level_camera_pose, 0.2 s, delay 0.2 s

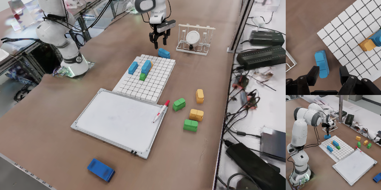R 56 609 948, 4 100 -1, -88 2 -48, 47. Camera 722, -8 76 65, 99 11 0
R514652487504600499412502452047

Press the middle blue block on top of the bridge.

R520662494500600500423500436047
